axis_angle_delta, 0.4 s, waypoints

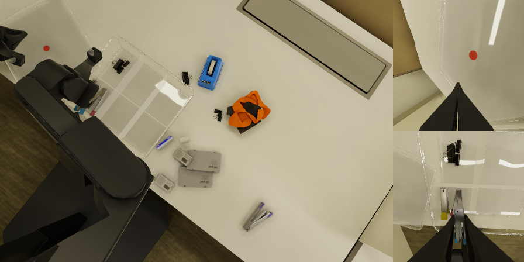R 412 120 93, 8 2 -100, 5 -100 -1, 18. L 431 412 53, 70 1 -71, -71 0 -70, 0. Camera 432 -232 832, 10 7 -99, 60 -80 0

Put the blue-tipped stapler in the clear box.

right position: 0.3 -0.1 0.0; rotation: -0.33 -0.85 -0.42 1.2; gripper: 0.5
left position: 0.0 0.0 -0.1; rotation: -0.92 0.13 0.38 0.1
